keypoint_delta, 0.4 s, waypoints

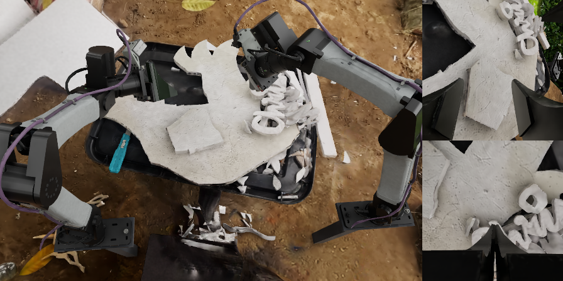R 135 696 517, -40 83 37, 68 0 74, 0. L -109 706 501, 80 35 48, 58 -63 -51, 64. Camera 868, 2 90 44, 100 -2 0

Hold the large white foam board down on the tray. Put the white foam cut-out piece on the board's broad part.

R500503501501500497500500497 L500500500505494493503502498
